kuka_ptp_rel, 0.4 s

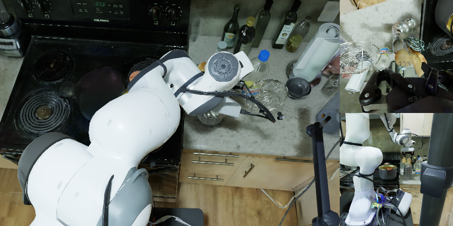R joints -7 9 -27 -124 24 157 -36, 557 -355 249, 43 -15 -89, 30 96 -2, 82. Camera 16 -182 1098, 45 0 -89, 0 -100 0

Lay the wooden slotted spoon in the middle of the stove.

PTP_REL {A1 -1.59, A2 4.17, A3 1.83, A4 2.13, A5 4.53, A6 1.31, A7 -3.00}
GRIP(82.5)
